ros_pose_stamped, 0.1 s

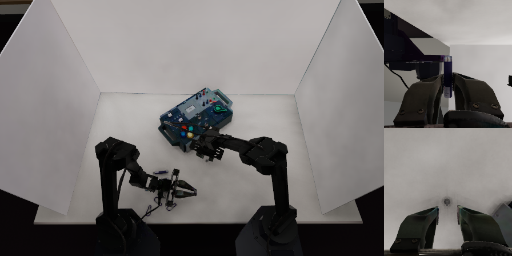R 321 -53 49, -1 0 -100, 42 91 0, 25. L 145 12 107, -17 -95 -26, 98 -17 -1, 12. Camera -127 5 1078, 51 0 -86, -3 -100 -2
right_pose: {position: {x: 0.3212, y: -0.0532, z: 0.0490}, orientation: {x: -0.216, y: -0.976, z: 0.001, w: 0.003}}
right_gripper: {position: 0.0252}
left_pose: {position: {x: 0.1446, y: 0.0123, z: 0.1071}, orientation: {x: 0.606, y: 0.513, z: -0.470, w: 0.386}}
left_gripper: {position: 0.0116}

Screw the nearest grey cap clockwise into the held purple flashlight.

right_pose: {position: {x: 0.3243, y: -0.0554, z: 0.0423}, orientation: {x: -0.223, y: -0.975, z: 0.000, w: 0.002}}
right_gripper: {position: 0.0259}
left_pose: {position: {x: 0.1444, y: 0.0124, z: 0.1071}, orientation: {x: 0.605, y: 0.514, z: -0.470, w: 0.386}}
left_gripper: {position: 0.0000}
